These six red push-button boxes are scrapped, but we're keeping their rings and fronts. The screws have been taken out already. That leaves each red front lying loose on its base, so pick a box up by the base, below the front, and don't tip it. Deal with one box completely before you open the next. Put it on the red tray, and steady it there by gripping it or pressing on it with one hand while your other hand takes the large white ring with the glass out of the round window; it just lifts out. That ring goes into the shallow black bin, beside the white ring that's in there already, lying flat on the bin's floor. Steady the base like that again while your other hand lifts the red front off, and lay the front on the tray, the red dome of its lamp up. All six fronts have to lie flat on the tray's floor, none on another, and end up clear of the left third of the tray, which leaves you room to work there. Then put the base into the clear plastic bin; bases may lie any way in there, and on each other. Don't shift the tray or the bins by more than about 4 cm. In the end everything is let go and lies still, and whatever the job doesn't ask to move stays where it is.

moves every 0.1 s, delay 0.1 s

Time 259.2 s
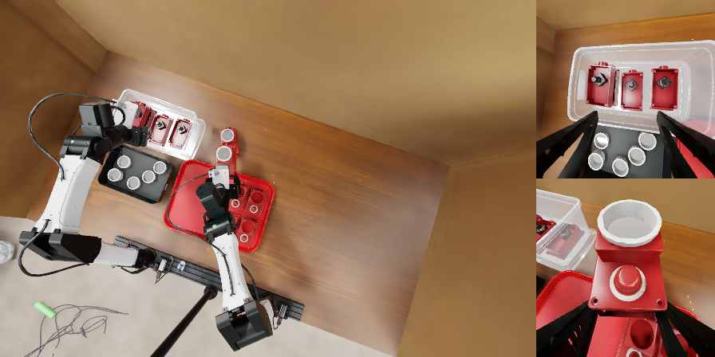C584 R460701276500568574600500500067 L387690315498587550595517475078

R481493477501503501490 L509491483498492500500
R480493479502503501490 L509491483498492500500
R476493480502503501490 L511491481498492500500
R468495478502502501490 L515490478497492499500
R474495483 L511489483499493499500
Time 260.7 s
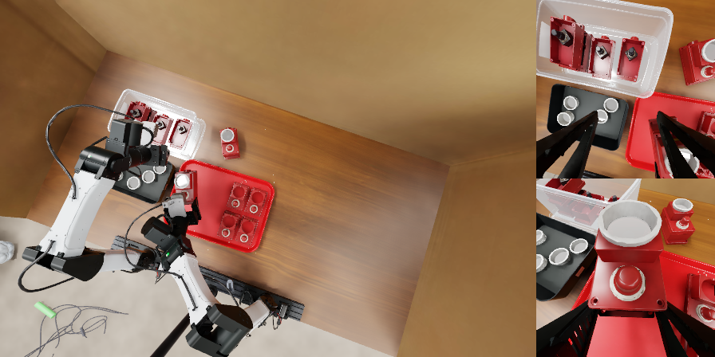C584 R423708254495568573600501505067 L406687293498595532599506488078

R500530491500504498490 L512481489502492499500
R505528489499503497490 L516482485501492497500
R507522490500503497490 L522483479499491495500
R507515492500502498490 L521484481499492495500
R507515493500502497490 L521491479498492496500
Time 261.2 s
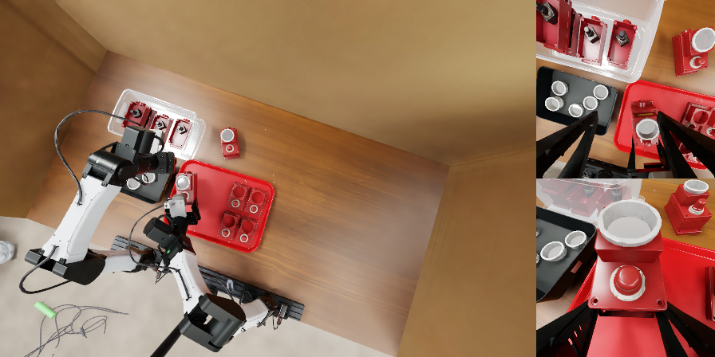C584 R421717253496568573600502503067 L413686285499597525600503494078

R506517493500502497490 L519500476496491497500
R506516493500502497490 L516503476496492497500
R506517492500502497490 L514515476492493499500
R506516492 L512523477490495501500
R506515492 L511525480489497501500
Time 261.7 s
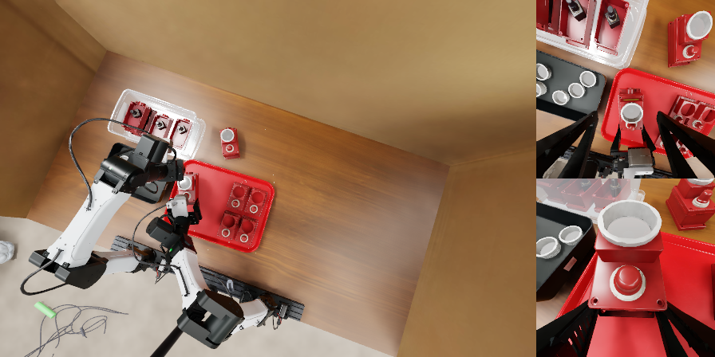C584 R421721253496568573600502503067 L420689277500598519600500501078

R506516492500501497490 L509529483489497501500
R506516492 L506530487490498502500
R506515492 L506530489491498502500
R506513491499501497490 L506522493493499502500
R506512492499501497490 L505518493494499501500
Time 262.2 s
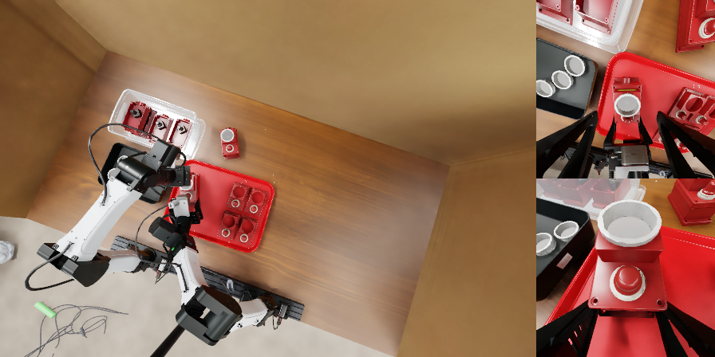C584 R421724253496568573600502503067 L423697272500600508600500502078

R505511492 L504517494494499501500
R505511492 L503517493494499502500
R506511492 L503517494494499502500
R506510492 L502515495495499502500
R506512492 L502514495496499502500
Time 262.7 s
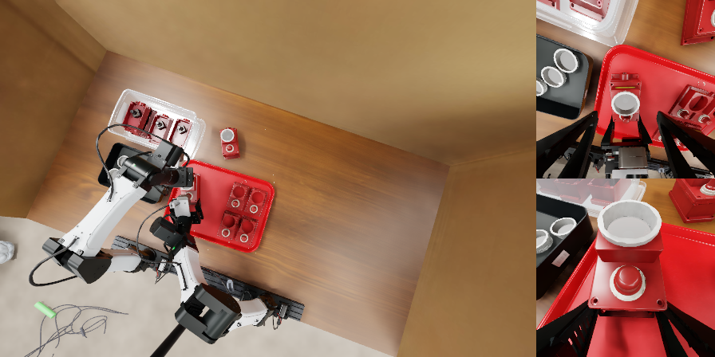C584 R421726253496568573600502503067 L424701271501600503600499502078

R506514491499501497490 L502514495496499502500
R507515491499501497490 L502513495496499502500
R507513491499501497490 L502511496496499502500
R506509491499501497490 L501510496497499502500
R506507492 L501509497497499503500
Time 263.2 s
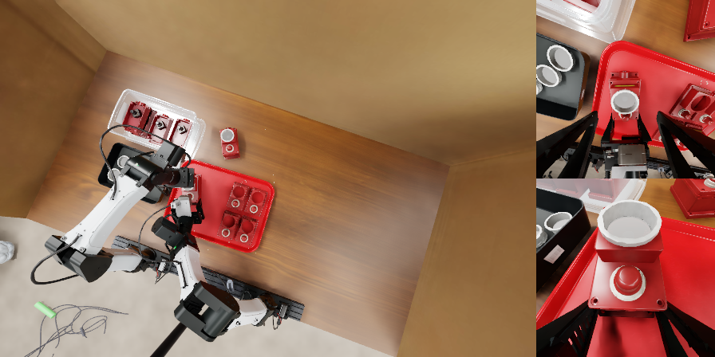C584 R421728253497568573600502503067 L424703270501600501600499502078

R505506492 L501508497498499503500
R505506492 L501507497498499503500
R505506492 L501507497498499503500
R505506492 L501507497498499503500
R505507492 L501507497498499502500
R505506493 L500507497498499503500
R505506494 L501507497498499503500
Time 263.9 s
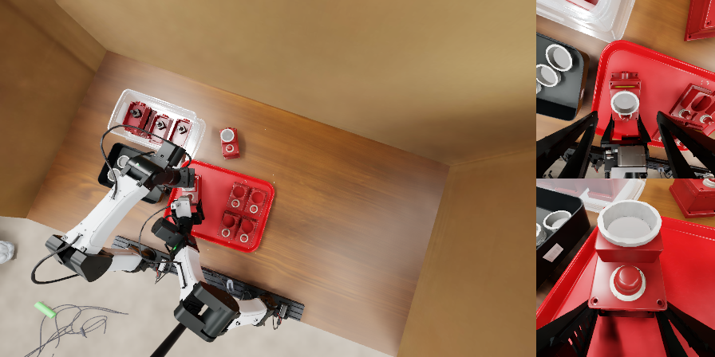C584 R422728252498568573600501502067 L424703270501600501600499502078

R505505495 L501507497498499503500
R505506495 L501507497498499503500
R504505495 L500506497498499503500
R504505495 L501506497498499503500
R505505495 L500506498498499502500
R505505495 L499505498
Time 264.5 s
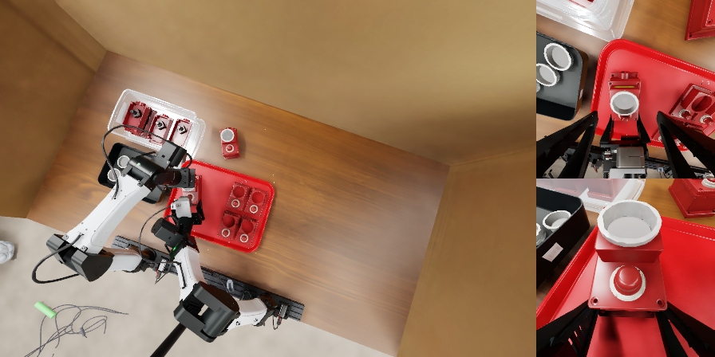C584 R422729252498568573600501502067 L424704270501600500600499502078

R505505495 L499505498
R504505495 L499505498
R504505495 L499504498
R504505495 L499504498
R504505496 L499504498
R504505496 L499503498
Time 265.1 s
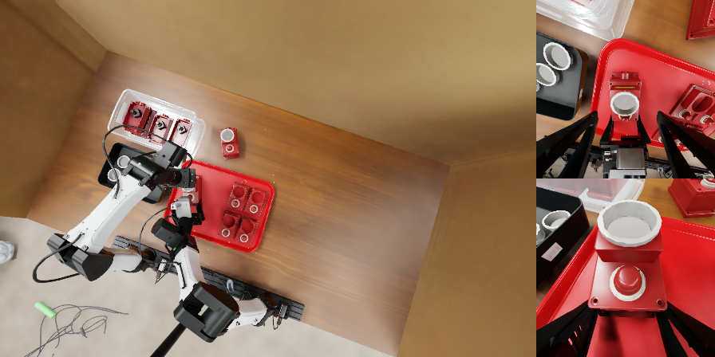C584 R422729252498568573600500502067 L424704270501600500600499503078

R504505496 L499503498
R504505496 L499503498
R504505496 L499503498
R503505496 L499503498
R503505496 L499503499
R503504496 L500502499
R503504496
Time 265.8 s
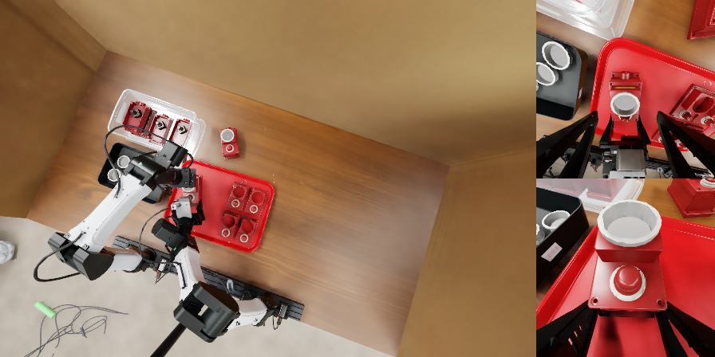C584 R422729252498568574600501502067 L424705270501600499600500503078

R503504496
R503504496
R503504496
R502504497
R502504497
R501504498
R501503498 L499504498
R501503499 L499507496501500500500
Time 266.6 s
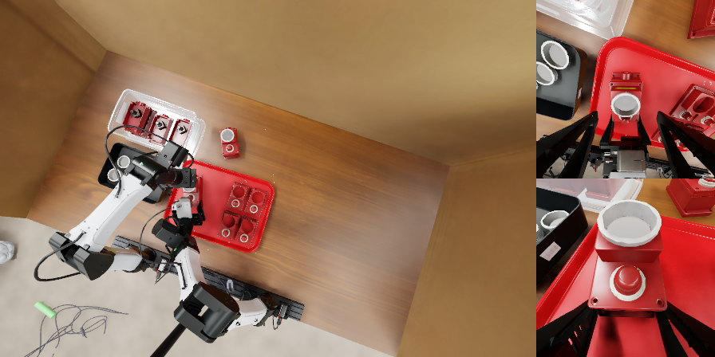C584 R422729252499568574600501501067 L425705270500600499600500503078

R500503499 L499512494
R500502499 L500511496
R500502499 L500509497
R500502499 L500505498502500499500
R500502499 L500502499
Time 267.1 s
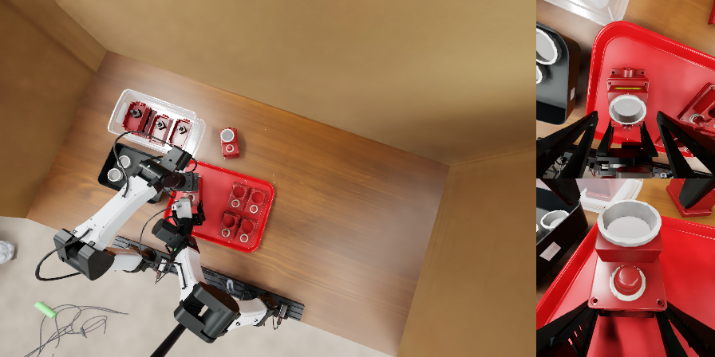C584 R422729252499568574600501501067 L424712267499600496600501503078

R500502499 L500500501
R500502500500500500490 L501500501503500499500
L501501501503500499500
R500501500 L501502501503500499500
L500500501503500499500
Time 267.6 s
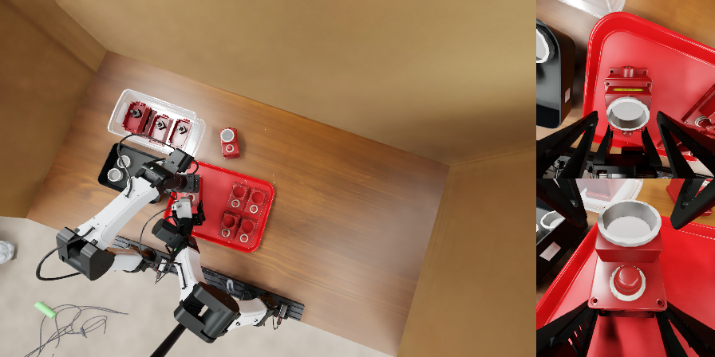C584 R422729252499568574600501501067 L424716266499600496600501503078

L500497502
L501495503503500499500
L501494504503500499500
L501494504503500499500
L501494504503500499500
L501494504503500499500
L501494504503500499500
L501494504503500499500
L501494503503500499500
L500494503
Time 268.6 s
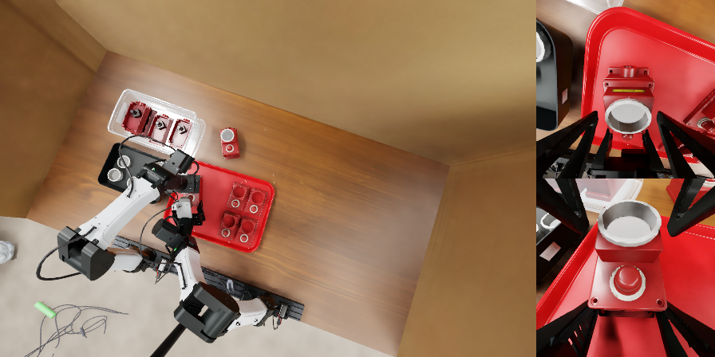C584 R422729252499568574600501501067 L424717265499600496600501503078

L500494502
L500495502
L500495502
L500495502
L500495502
L500495502
L500495502
L500496502
L500497501
hold
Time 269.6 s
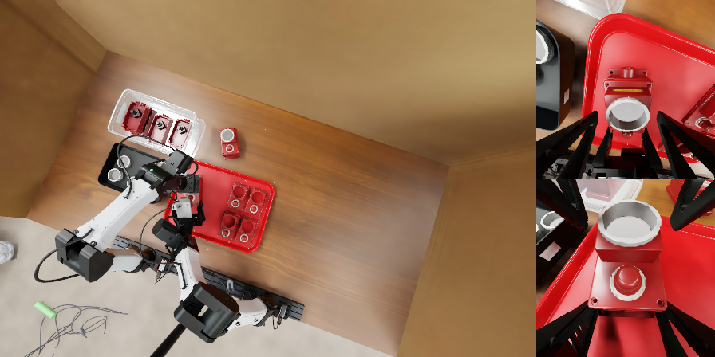C584 R422729252499568574600501501067 L424715266499600498600501503078

hold
hold
L500500501500500500468
L500500501500500500468
L500500501500500500485
L500500501500500500495
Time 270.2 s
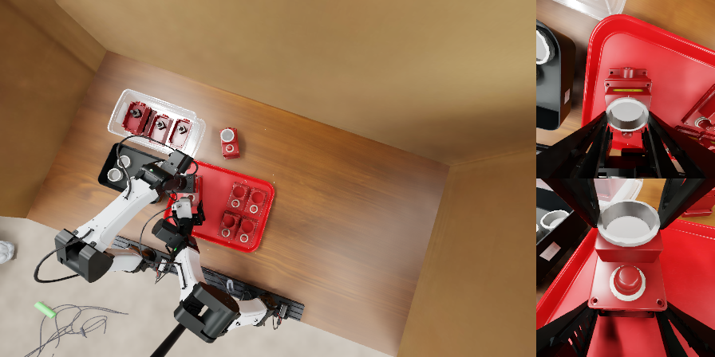C584 R422729252499568574600501501067 L424715266499600498600501503052

L502490504501500499495
R501501500 L504481508503500498495
L502467511503500498505
L498458510503501498500
L486467504501502499500
L475479499500503500500
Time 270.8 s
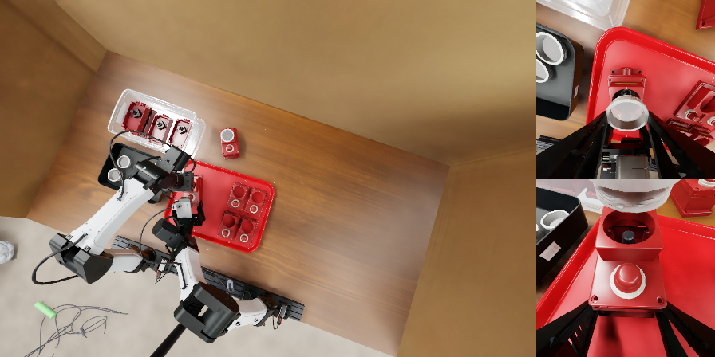C584 R422729252499568574600501501067 L424706267500600500600500503052

L463494497499507500500
L459504496499511500500
L463510493498512501500
L464513493498515501500
L462514492499516500500
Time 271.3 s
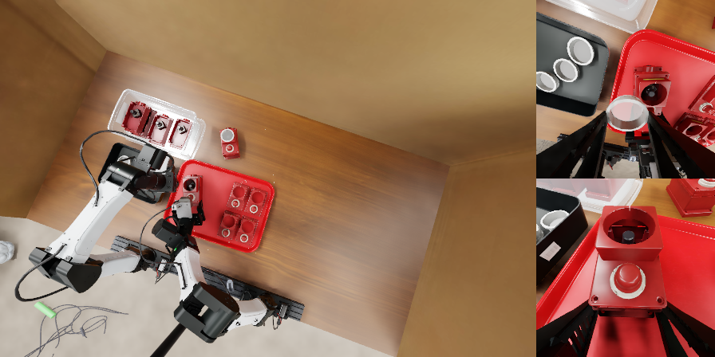C584 R422729252499568574600501501067 L411704266500600500600500498052

L465513492499514500500
L465512492498515500500
L464514492498517500500
L469513492498515500500
L468514491498516500500
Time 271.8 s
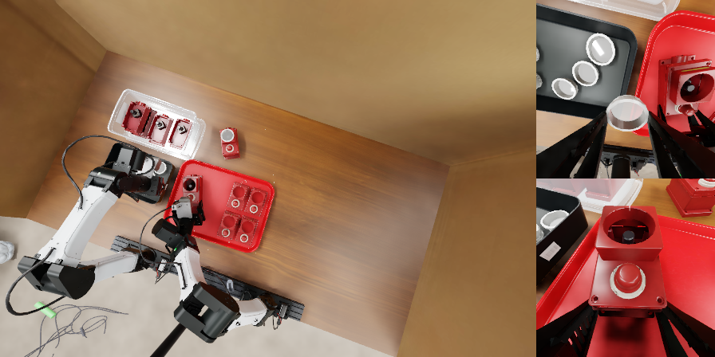C584 R422729252499568574600501501067 L396708264500600500599500485052

L466516492498516500500
L470515492498514500500
L475522491497513500500
L480527491496511499500
L480529490495509499500
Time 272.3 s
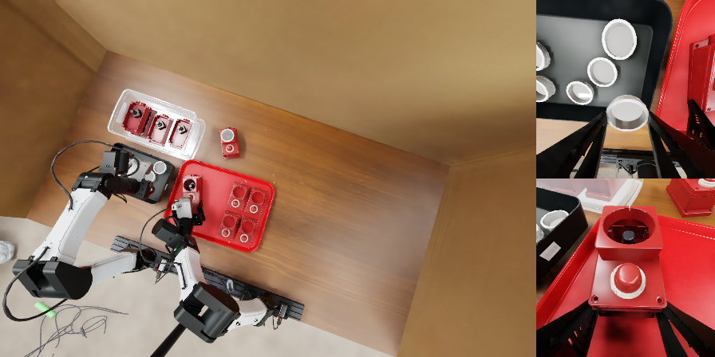C584 R422729252499568574600501501067 L384714263499600501596501473052

L484527490494507499500
L491528491494506499500
L496528491494504499500
L498525491494503499500
L498522491495502499500
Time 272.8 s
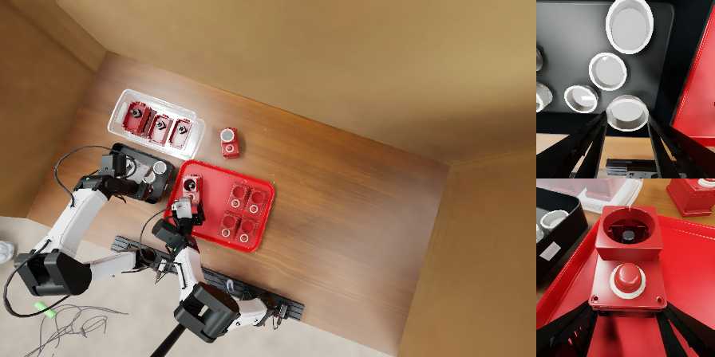C584 R422729252499568574600501501067 L379721262499600501595501468052

L498521492495502499500
L498520491495501499500
L499518491495501499500
L500517492495502499500
L501517493496502499500
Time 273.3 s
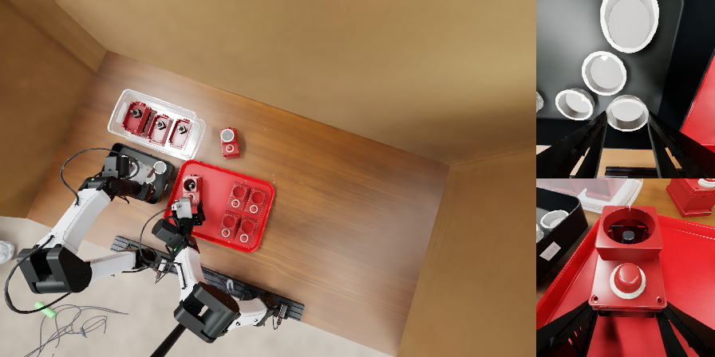C584 R422729252499568574600501501067 L379725262499600502594502467052

L501516492496502499500
L501514491495502499500
L501512491495502499500
L501511492495502499500
L501511492495502499500
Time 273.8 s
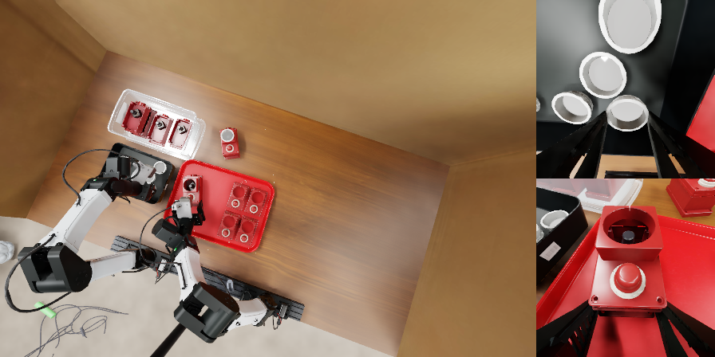C584 R422729252499568574600501501067 L379727262499600503594502467052

L501511492495502499500
L501511492495502499500
L501511492495502499500
L501511492495502499500
L501509494496502499500
L501505497
L500502499
hold
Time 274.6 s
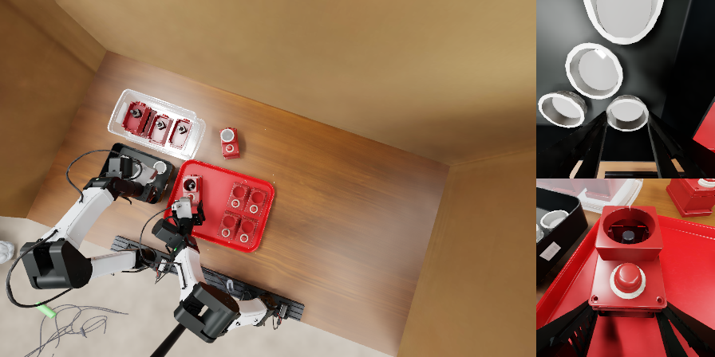C584 R422729252499568574600501501067 L379729261499600499594500465052

hold
R500500500 L500501499499500500514
L500501499499500500510
L500501499499500500505
hold
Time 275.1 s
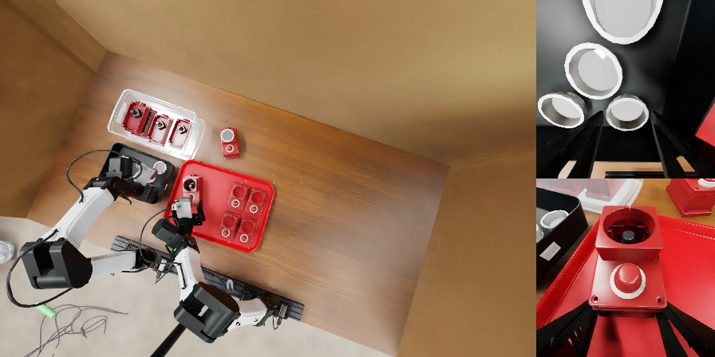C584 R422729252499568574600501501067 L379729261499600499594500465063

L500487505502500500500
L500474511506500500500
L499459513507500500500
L499447515509500500500
L499453514509499500500
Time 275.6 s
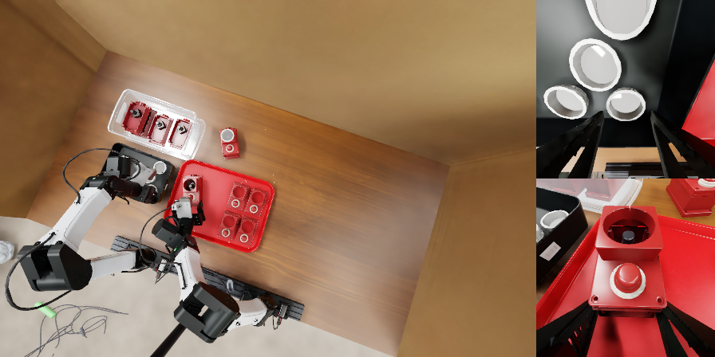C584 R422729252499568574600501501067 L379724260499600497594500465063

L504455513508499500500
L509454509505499500500
L510453510506499500500
L522460515507495500500
L532469515505491499500
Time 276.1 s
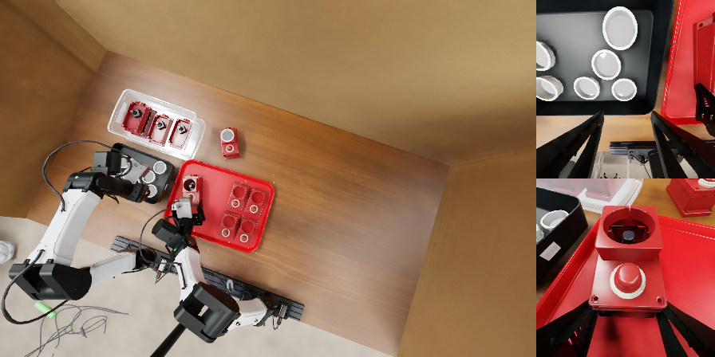C584 R422729252499568574600501501067 L381709261499600498593500463063

L528478512503490499500
L529486512502487499520
L534492512502485499520
L534493512502485499510
L535493512502484499500
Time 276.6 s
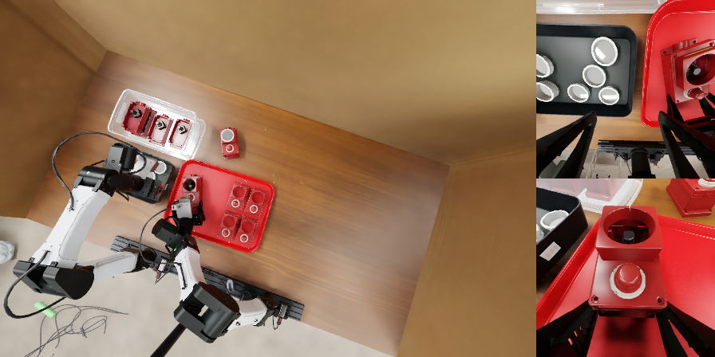C584 R422729252499568574600501501067 L394704265499600500595501470081

L538492513502482499500
L537493512502483499500
L538494512502483499500
L539494512502482498500
L540494511502483498500
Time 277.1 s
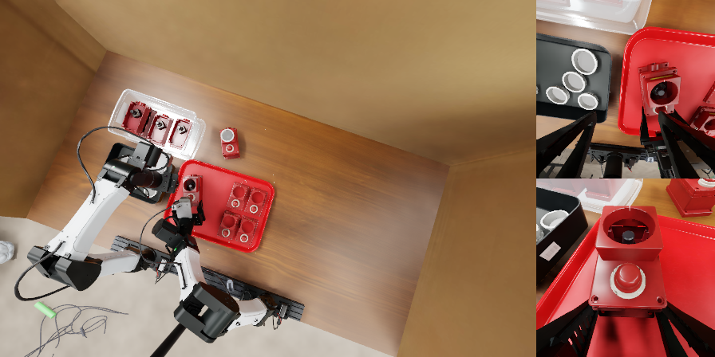C584 R422729252499568574600501501067 L409704268499600500599501484082

L540501509502483498500
L539508507502484498500
L532510505502487498500
L520513502501490498500
L509514499501492499500
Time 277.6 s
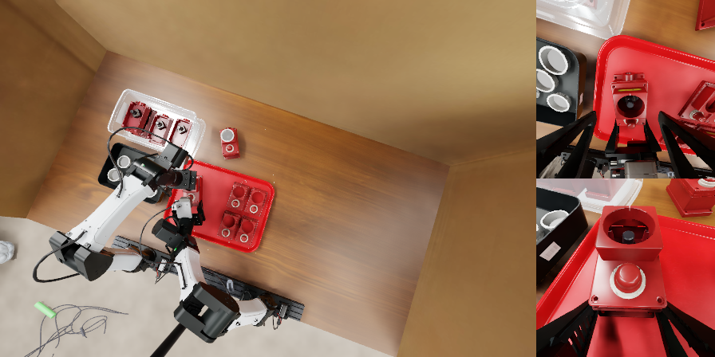C584 R422729252499568574600501501067 L424709270500600500600500497082

L502517494499494500500
L499518490497496501500
L500515492498497501500
L501513493
L501511494498498500500
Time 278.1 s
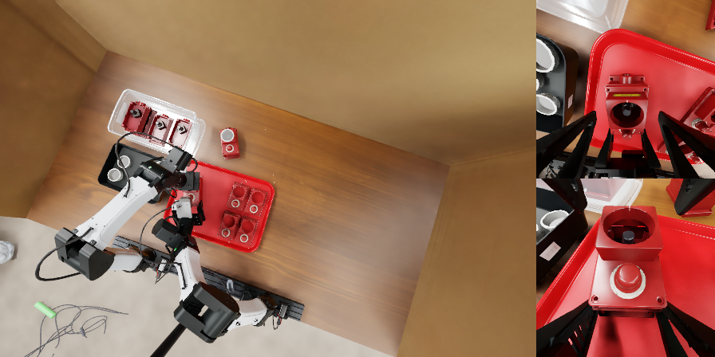C584 R422729252499568574600501501067 L424715269500600500600500501082

L500509495
L500509496
L500510496
L500509496
L501506497
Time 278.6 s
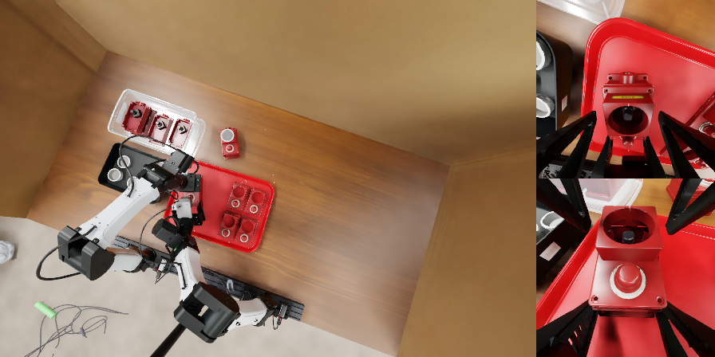C584 R422729252499568574600501501067 L424718267499600500600501501082

L501504498
L501503499
L501502498
L501502498
L501502498
L501502499
L501502499
L501501499
hold
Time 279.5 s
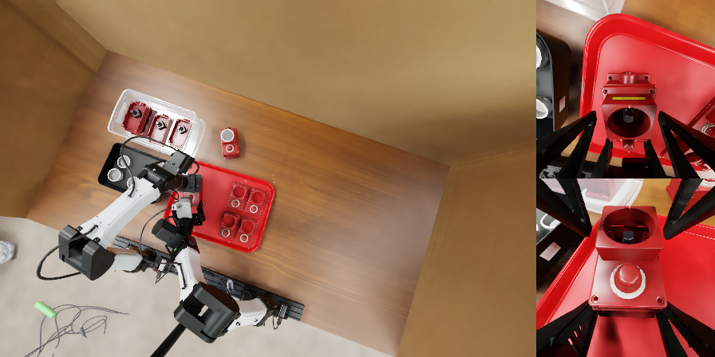C584 R422729252499568574600501501067 L424719267499600499600501501082

hold
hold
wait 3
L501501499500500500465
L501501499500500500465
L501500500500500500483
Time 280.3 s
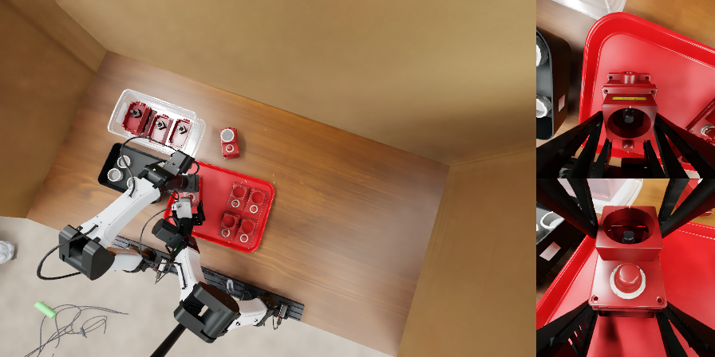C584 R422729252499568574600501501067 L424719267499600499600501503060

L501500500500501500492
L503487503502501499492
L505474507505501497492
L506466508505501497490
L507459510506501496490
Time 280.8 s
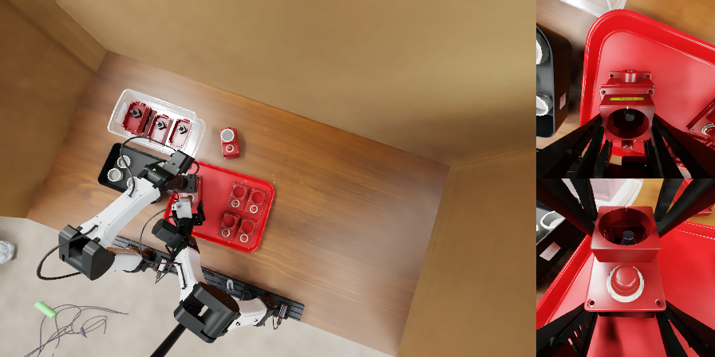C584 R422729252499568574600501501067 L423718266498600498600502503056

L504462514506501497490
L501466516505501497490
L500469522505501497490
L500473526504501498490
L500480527504502498490
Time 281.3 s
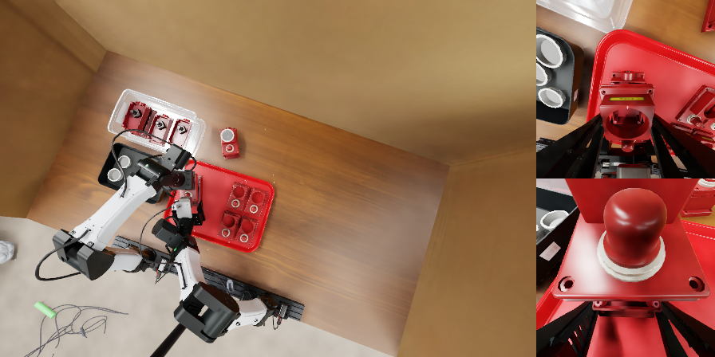C584 R422729252499568574600501501067 L424709270499600499600501503056

L500487523502502499490
R500499500500500500528 L499490515502502499490
R500499500500500500528 L500490511502502499490
R499499500501500501523 L500490508503502499490
R496495503502500503500 L500490507503502499490
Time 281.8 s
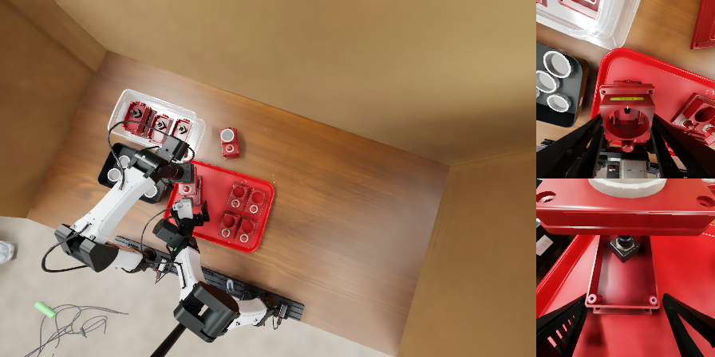C584 R424730251501569572600498501092 L424707275499600499600501504056

R496495503502500502500 L500491507503502499490
R496495503 L500491507503502499490
R496495503 L500491506502502499490
R496495503502500503500 L500491506502502499490
R495482501503500504500 L500491507503502498490
R494470499504500505500 L500491507503502499490
R492456496504500506500 L499491506502502499490
R490442494505500507500 L499491506502502499490
R484429495508500510500 L500491507503502499490
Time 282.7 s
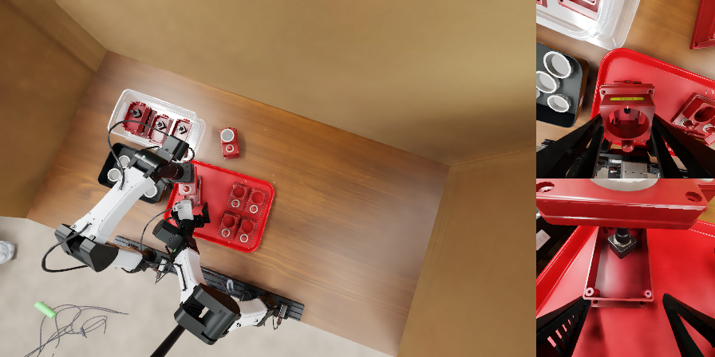C584 R425729249502571571600495502092 L424707275499600499600501503056

R483435501509501512500 L500491507503502499490
R493439498509502510500 L500491507503502499490
R505442493507502508500 L499491506502502499490
R505446494507502508500 L500491506502502499490
R515453497507501508500 L500491507503502499490
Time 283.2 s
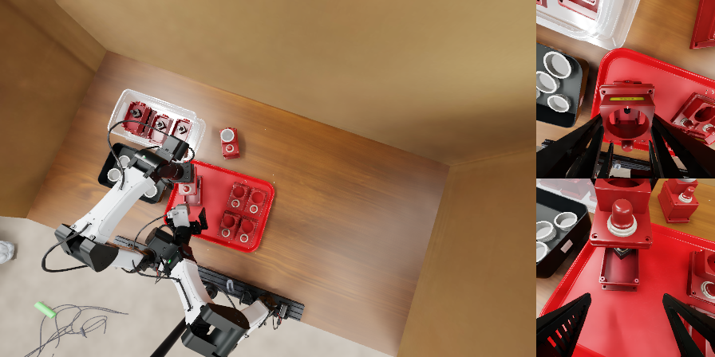C584 R426716244501571571600496503092 L424707275499600499600501503056

R526463499505501507500 L500491507503501499490
R522470500504500506500 L500491507503501499490
R525469509505500507500 L500491506502502499490
R528471512505499506500 L500491506502502499490
R533473513505499506500 L500491507503501499490
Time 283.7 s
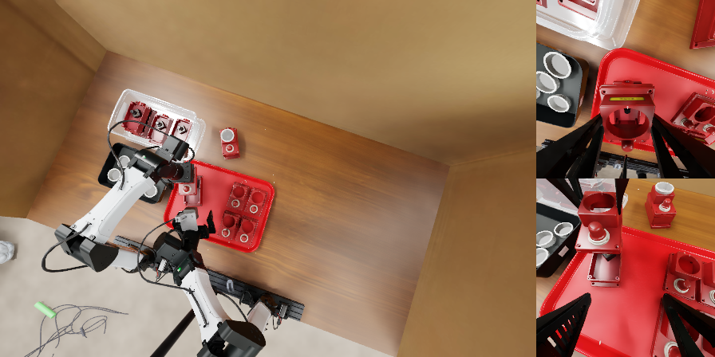C584 R436710242500570571600498502092 L424707275499600499600501503056

R531471519505498506500 L500491507503501499490
R528471524505496505500 L500491507503501499490
R521472523505496505500 L500491506502502499490
R518473527505495504500 L500491506502502499490
R516472532505494504500 L500492506
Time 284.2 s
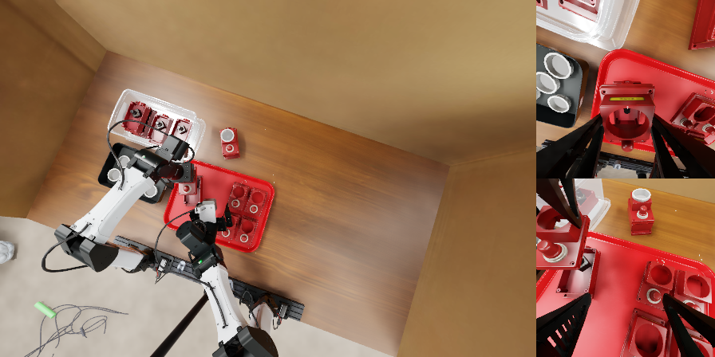C584 R451708249500571570600499501092 L424707275499600500600501503056

R514470534506495504500 L499493505
R514467538507494505500 L499494505
R515465541507494505500 L499494505
R516466539507495505500 L499494505
R517467539507494504500 L499494505
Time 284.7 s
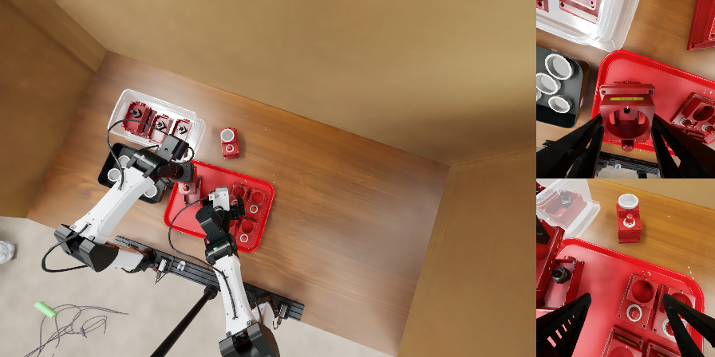C584 R462707259498573569600499504092 L424706275500600500600500502056

R518468538506494503500 L499494505
R521469538506494503500 L499494505
R522468539506494503500 L502493503
R522467540507494503500 L505492499
R522465541507494503500 L508492497
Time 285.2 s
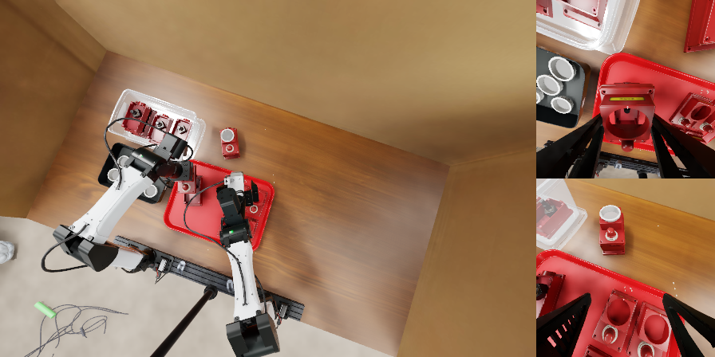C584 R474705271496574567600499506092 L424705276500600501600500502056

R523465540507494502500 L517494495501502499490
R524465541507494502500 L526496493501504499490
R523465539508494502500 L530498491500505500490
R523466538508494502500 L536500489500509500490
R523467538508494502500 L540501488500513500490
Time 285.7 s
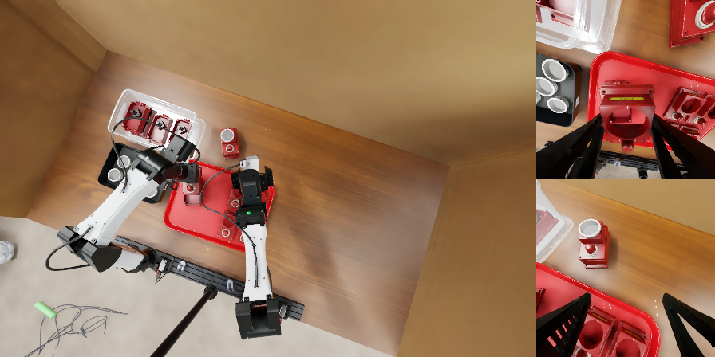C584 R486703283494575566600500509092 L431703274501600502600500495056

R521467535508495502500 L539500488500514500490
R516471529508496501500 L539505488500515500490
R511473523508497501500 L539510489501516499490
R507474519508498501500 L535511490501515499490
R504475518508499501500 L526522491500510500490
